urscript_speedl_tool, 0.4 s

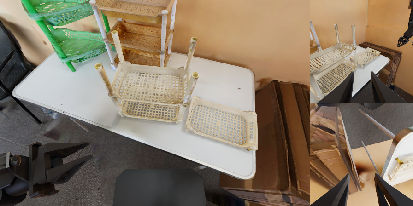R 510 496 -51, -10 91 40, -89 -26 38, 41. L -158 321 60, 90 4 43, 43 0 -90, 29. Base. Camera 586, 0 87 50, 100 0 0

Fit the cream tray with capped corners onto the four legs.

speedl(in_tool([0.000, 0.000, 0.000, 0.00, 0.00, 0.00]), a=5) # right
rq_move(147) # right
speedl(in_tool([0.000, 0.000, 0.000, 0.00, 0.00, 0.00]), a=5) # left
rq_move(181) # left
set_base([-0.045, -0.020, -0.019])
